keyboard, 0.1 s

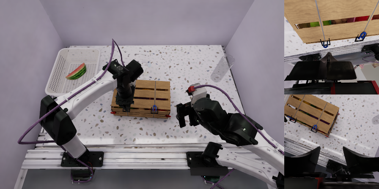R 193 642 278, -28 65 71, 93 0 37, 86. L -71 694 325, 8 99 7, 99 -7 -15, 0. Camera 850, 0 87 50, 100 0 0

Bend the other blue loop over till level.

L> f2 w1
